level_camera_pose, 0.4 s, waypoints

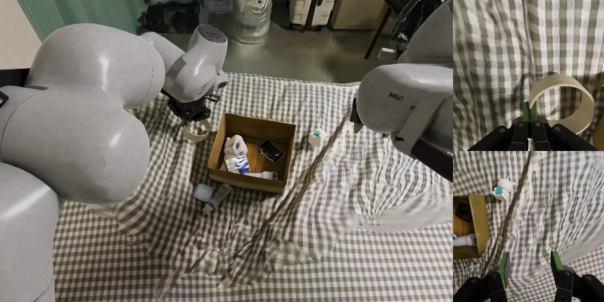R 333 555 429, 5 98 21, 97 0 -23, 58. L -129 741 602, -29 96 6, 95 29 -14, 3. Camera 834, 0 83 55, 100 0 0
R583639357505598521597500477058 L468685400471596506595529486003

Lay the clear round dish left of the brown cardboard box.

R583639357505598520597500477057 L467689403467594509593534487022
